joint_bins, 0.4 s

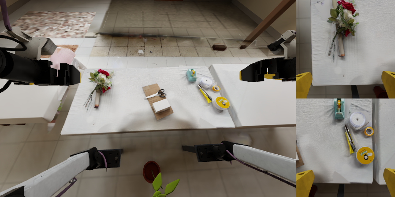R joints -12 77 97 -84 -5 -12, 274 -353 723, 46 0 -89, 2 -100 1, 94. L joints 13 78 98 -84 6 12, 276 357 723, 45 0 -89, -1 -100 -1, 94. Camera 65 72 971, 45 -5 -89, -4 -100 3

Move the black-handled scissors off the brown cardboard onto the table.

135 119 106 137 116 104 255 91 129 111 140 117 125 236
